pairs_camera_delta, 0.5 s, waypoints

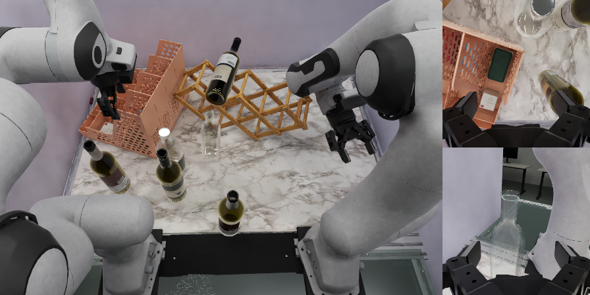R 405 26 820, 33 92 -22, -92 27 -27, 84. L -285 -122 781, -1 49 87, 2 87 -49, 85. Camera 935, 1 -50 -87

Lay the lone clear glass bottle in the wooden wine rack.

R: position x=+16 y=+29 z=+4 rotation rx=-0.5 ry=+1.5 rz=-9.1
